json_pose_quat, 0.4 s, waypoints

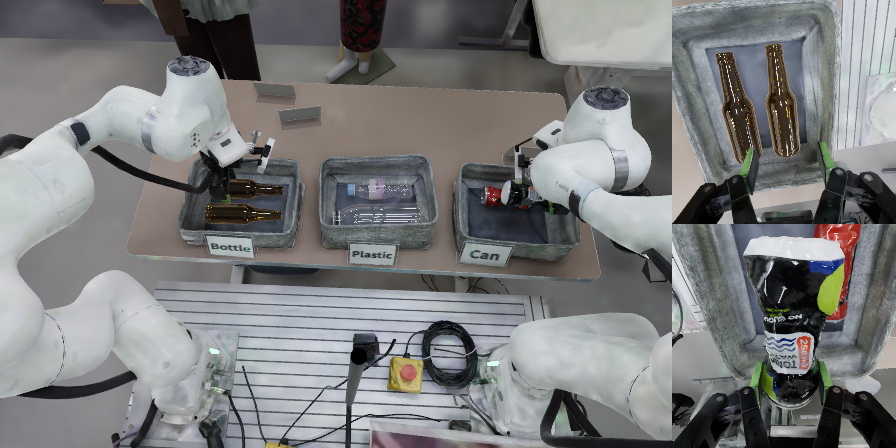R 356 -456 135, -2 -17 -99, 100 -10 -1, 57. L 347 306 153, -11 0 -99, -99 1 11, 66. Camera -178 29 1046, 44 2 -90, 4 -100 0
{"right": {"position": [0.356, -0.456, 0.135], "rotation": [0.055, 0.737, 0.670, -0.064], "gripper": 0.057}, "left": {"position": [0.347, 0.306, 0.153], "rotation": [0.036, 0.703, -0.709, -0.038], "gripper": 0.066}}

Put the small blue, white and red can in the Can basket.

{"right": {"position": [0.348, -0.465, 0.132], "rotation": [0.057, 0.719, 0.690, -0.063], "gripper": 0.058}, "left": {"rotation": [0.034, 0.703, -0.709, -0.036]}}
